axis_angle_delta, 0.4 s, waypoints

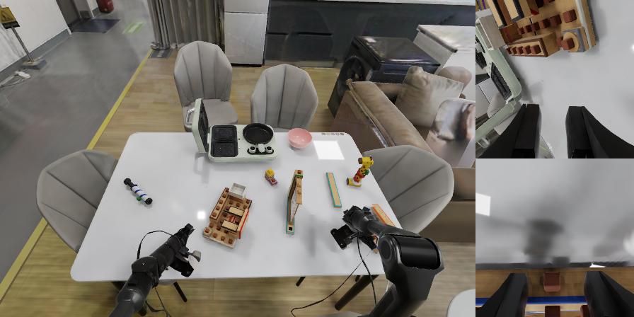R 326 -430 30, 17 -51 -85, 95 30 1, 41. L 281 220 132, 75 -30 -59, -38 54 -75, 17. Camera -74 79 875, 69 -4 -73, -3 -100 2

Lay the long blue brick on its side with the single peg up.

right position: -0.2 -0.7 -1.1; rotation: -0.87 0.48 0.10 0.4; gripper: 4.1
left position: 0.0 0.0 0.0; rotation: -0.84 -0.20 0.51 0.1; gripper: 1.7
